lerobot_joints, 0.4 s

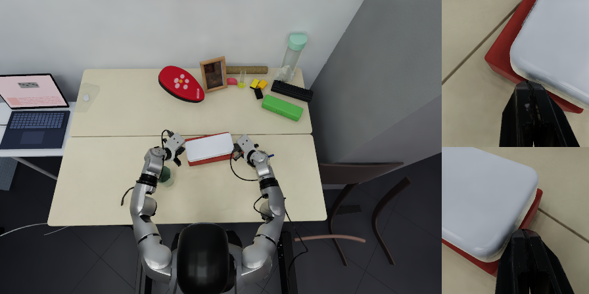R joints -65 -37 46 49 46 18 35, 446 -102 75, 62 58 -54, 69 -72 2, 0. L joints -73 38 -41 44 -26 40 -49, 425 119 79, 46 -48 -74, -73 -68 -1, 0. Camera 73 -30 1009, 36 -1 -93, 1 -100 1
{"right_j1.pos": -64.8, "right_j2.pos": -37.3, "right_j3.pos": 46.0, "right_j4.pos": 49.4, "right_j5.pos": 46.0, "right_j6.pos": 18.4, "right_j7.pos": 34.6, "right_grip.pos": 0, "left_j1.pos": -73.5, "left_j2.pos": 37.9, "left_j3.pos": -41.1, "left_j4.pos": 43.7, "left_j5.pos": -25.8, "left_j6.pos": 40.3, "left_j7.pos": -49.0, "left_grip.pos": 0}

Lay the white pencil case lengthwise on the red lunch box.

{"right_j1.pos": -66.0, "right_j2.pos": -34.7, "right_j3.pos": 46.3, "right_j4.pos": 53.4, "right_j5.pos": 45.1, "right_j6.pos": 15.5, "right_j7.pos": 36.9, "right_grip.pos": 0, "left_j1.pos": -75.2, "left_j2.pos": 35.4, "left_j3.pos": -41.6, "left_j4.pos": 50.0, "left_j5.pos": -24.7, "left_j6.pos": 35.5, "left_j7.pos": -51.2, "left_grip.pos": 0}
